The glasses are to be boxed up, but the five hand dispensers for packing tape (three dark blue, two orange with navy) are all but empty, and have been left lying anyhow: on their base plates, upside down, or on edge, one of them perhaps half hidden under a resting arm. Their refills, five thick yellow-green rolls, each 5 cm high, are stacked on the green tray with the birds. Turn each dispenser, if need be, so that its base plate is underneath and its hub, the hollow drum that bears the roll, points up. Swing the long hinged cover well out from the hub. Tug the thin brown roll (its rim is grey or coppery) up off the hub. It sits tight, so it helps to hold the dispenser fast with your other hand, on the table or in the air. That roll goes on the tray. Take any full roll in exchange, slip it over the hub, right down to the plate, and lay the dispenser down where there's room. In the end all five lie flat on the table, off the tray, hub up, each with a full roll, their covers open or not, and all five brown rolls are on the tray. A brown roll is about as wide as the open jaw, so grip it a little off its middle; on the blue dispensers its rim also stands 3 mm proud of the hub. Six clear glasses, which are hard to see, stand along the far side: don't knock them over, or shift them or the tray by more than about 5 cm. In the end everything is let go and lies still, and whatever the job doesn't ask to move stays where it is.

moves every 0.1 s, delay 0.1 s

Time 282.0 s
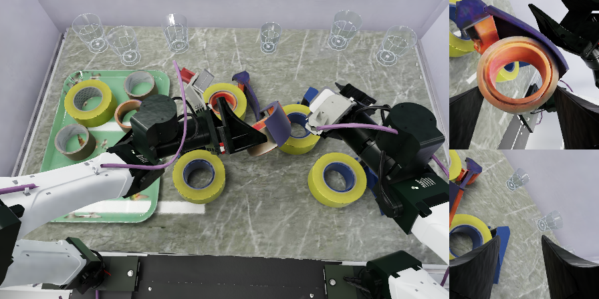C566 R551624337455521587557432546049 L516632316591517537533416457082

R529507494476517512500 L499525477524494519490
R528508492477517513500 L499525478524494519490
R526508490477517513500 L499524479524493518490
R525508489477517513500 L499522480524493518490
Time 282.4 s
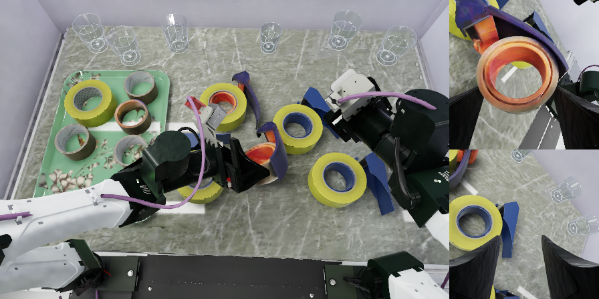C566 R559627334466537586571449550049 L517642305587526542548434443082

R523508487478517512500 L498521481524492517490
R522508487478517512500 L499518483525492516490
R521511486477517512500 L499517485525492515490
R520513486477517512500 L500517486525491515490
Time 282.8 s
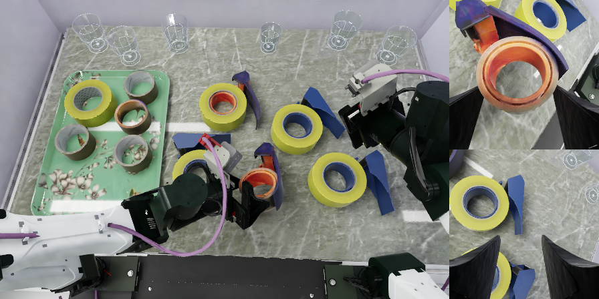C566 R566630329474551582583468546049 L517653293581534548559457432082

R520513486476517512500 L500522489524491515490
R519513485476517512500 L499525490524490515490
R518512485477516513500 L498524498522490513490
R516511485477515513500 L498520504520490511490
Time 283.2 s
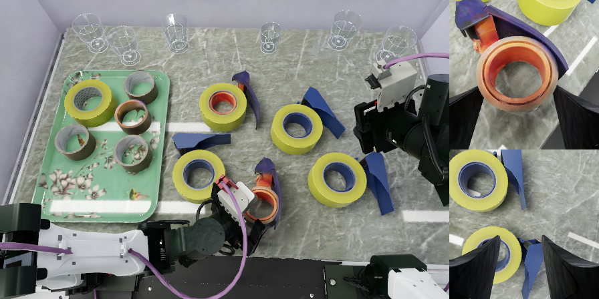C566 R573634324482566573592485536049 L517663285574537557565484426082

R497511487483504509516 L498513510515491505490
R478509490488494506516 L499508512510493501490
R461508492493484503512 L502499510507494497490
R454507494495479501500 L501497507504496497490
